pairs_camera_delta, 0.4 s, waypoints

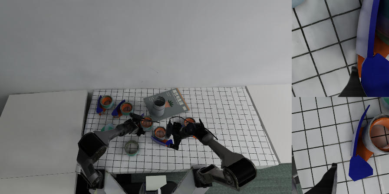R 144 242 957, -40 39 83, 22 -84 50, 97. L -67 218 1068, 8 28 96, 93 32 -17, 46. Camera 1066, 0 -52 -85

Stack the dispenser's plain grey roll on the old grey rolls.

R: position x=+20 y=+19 z=+7 rotation rx=-0.9 ry=+3.6 rz=+0.0 grip=+1 | L: position x=-1 y=+4 z=+5 rotation rx=+0.4 ry=+0.2 rz=-0.1 grip=+26
